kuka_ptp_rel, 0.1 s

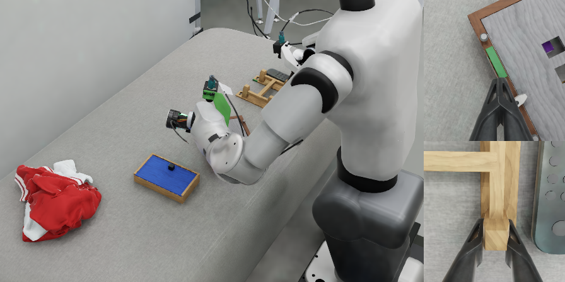R joints -11 -58 36 8 67 -13 30, 237 -306 10, 43 0 -90, -3 -100 -2, 14. L joints -38 27 -50 10 -28 -28 33, 293 38 71, 32 -63 -70, -93 -35 -10, 0. Camera -232 934 895, 38 -67 -64, -87 -50 1

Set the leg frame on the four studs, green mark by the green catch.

R: PTP_REL {A1 0.75, A2 -1.78, A3 -0.81, A4 -2.85, A5 0.80, A6 -1.16, A7 0.80}
R: GRIP(0.0)
